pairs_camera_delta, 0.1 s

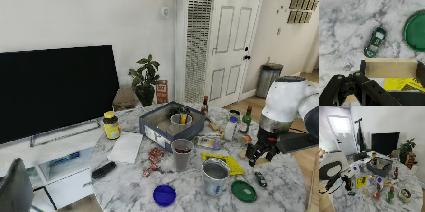R 402 227 613, 2 90 44, -97 13 -21, 74. Camera 579, -3 -90 -44

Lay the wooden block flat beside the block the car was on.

position x=+3 y=-36 z=+62 rotation rx=-0.3 ry=-9.4 rz=-5.2 grip=-40
